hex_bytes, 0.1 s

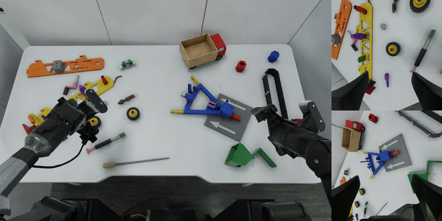R 262 617 225, -17 80 57, 57 55 -61, 90. L -276 692 268, -21 92 32, 61 38 -70, 75. Camera 847, -2 92 40, 100 2 0

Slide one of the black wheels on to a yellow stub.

80282479882F85A73C17E81F8008487FF7C38D7420
